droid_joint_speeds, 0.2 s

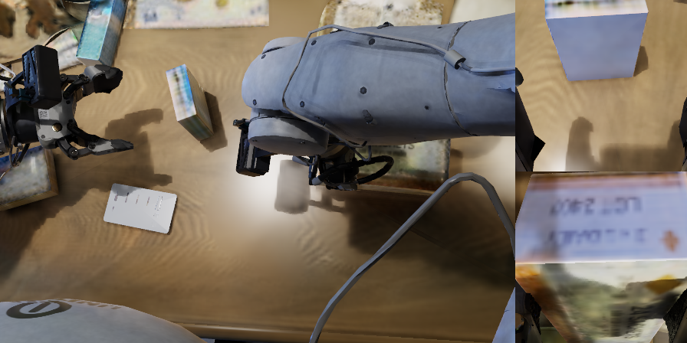R joints 5 -66 -39 -98 -14 -4 62, 325 -145 53, -2 -15 -99, 100 -8 -1, 76. L joints 28 -33 12 -82 51 -28 30, 378 157 111, 22 -89 -41, -97 -24 0, 88. Camera 146 -200 851, 19 22 -96, 4 -98 -21

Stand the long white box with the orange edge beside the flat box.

[0.18, 0.36, 0.16, -0.40, -0.05, -0.11, -0.36, 0.42, -0.20, 0.55, -0.10, -0.63, 0.00, -0.24, -0.84, 0.28]
